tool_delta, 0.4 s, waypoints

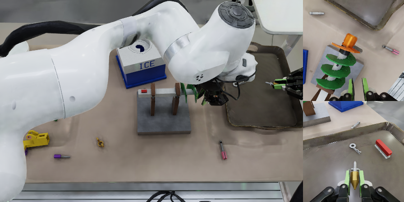R 490 789 544, -81 51 29, 34 1 94, 18. L 165 656 399, 2 100 9, 59 6 -80, 17. Camera 858, 1 86 51, 100 -2 0

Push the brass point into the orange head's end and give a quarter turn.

R538466522533506538482 L500500500500500500499
